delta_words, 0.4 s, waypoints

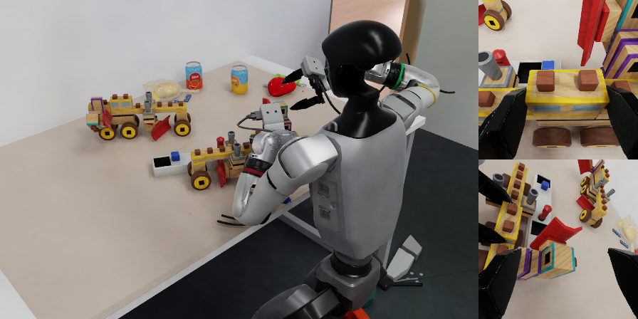R 127 549 1169, -89 46 5, -20 -49 85, 78. L 62 637 1100, -21 43 88, 97 -1 24, 63. Camera 754, 0 54 84, 100 1 0

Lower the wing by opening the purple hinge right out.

R right 7 down 11 near 14 tipnear 3 ccw 1 tipright 4 open 1 L right 0 close 14
